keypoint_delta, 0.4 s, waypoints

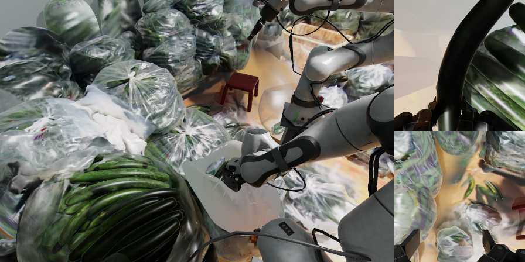R 279 432 1150, -45 87 19, 39 0 92, 88. L 191 845 413, -5 95 -32, -19 31 93, 33. Camera 1332, 0 70 72, 100 0 0

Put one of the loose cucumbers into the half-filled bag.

L516514524506492477492513538
